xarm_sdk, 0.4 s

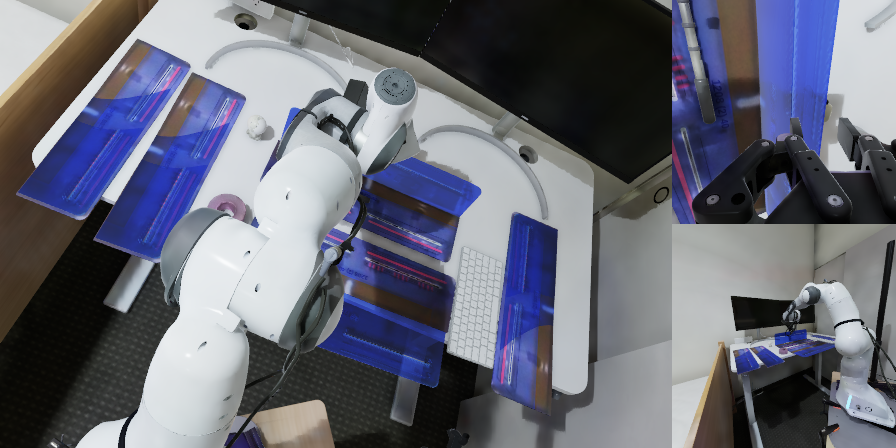R 630 -466 126, 31 -33 -89, 82 -38 43, 38. Camera -10 -4 994, 42 -31 -85, -14 -95 28
arm.set_servo_cartesian([630.3, -465.6, 125.8, 154.4, 8.8, 61.3])
arm.set_gripper_position(361)

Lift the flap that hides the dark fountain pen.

arm.set_servo_cartesian([620.0, -459.9, 165.1, 155.6, 8.2, 61.5])
arm.set_gripper_position(364)
